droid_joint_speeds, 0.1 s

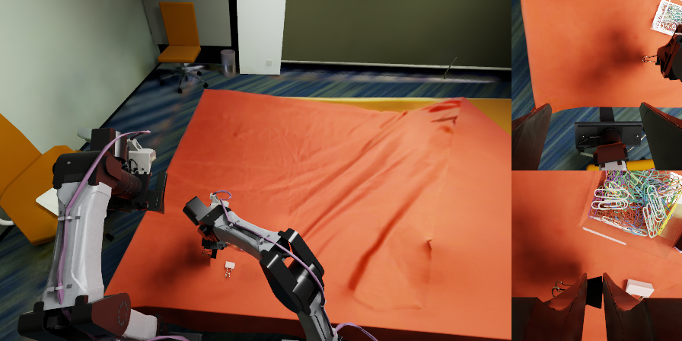R joints 52 117 93 -46 14 48, 287 117 63, 39 11 -91, 5 -99 -10, 15. L joints 12 85 110 -88 6 10, 270 276 299, 46 -1 -89, 0 -100 1, 87. Camera -80 -40 823, 70 4 -72, 6 -100 1

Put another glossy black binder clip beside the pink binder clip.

[-0.01, 0.01, -0.07, 0.11, -0.02, -0.06, 1.00, 0.00, 0.00, 0.00, 0.00, 0.00, 0.00, 0.00]
